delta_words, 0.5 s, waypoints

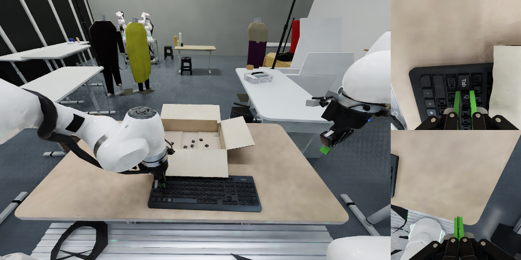R 452 361 366, 0 100 0, 94 0 34, 0. L -124 539 347, 0 100 6, 3 -6 100, 14. Camera 574, 1 61 79, 100 -2 0

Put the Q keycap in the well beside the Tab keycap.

R right 0 tipaway 0 open 1 L right 3 down 6 away 1 close 14
